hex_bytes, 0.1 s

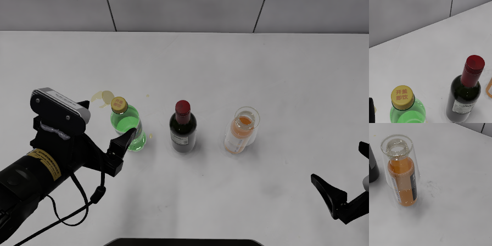R 268 576 140, -44 55 71, 85 0 52, 99. L -125 516 196, 42 58 70, 86 -1 -51, 85. Camera 858, 0 94 35, 100 0 0

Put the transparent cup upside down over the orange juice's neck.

80080080080080080000C7F27EE7E780781680122A
